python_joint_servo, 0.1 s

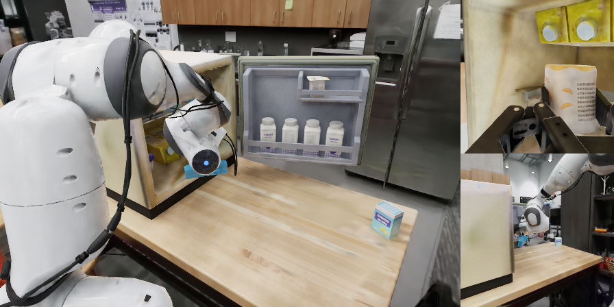R joints 23 10 -6 -122 144 142 -153, 674 264 214, 77 61 -18, -62 78 0, 47. Camera -130 -322 622, 78 44 -44, 47 -88 -4
arm.servo_j([0.394, 0.171, -0.098, -2.128, 2.510, 2.474, -2.670])
arm.gripper.move(0.047)

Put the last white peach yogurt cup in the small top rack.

arm.servo_j([0.369, 0.082, -0.113, -2.172, 2.390, 2.536, -2.552])
arm.gripper.move(0.006)
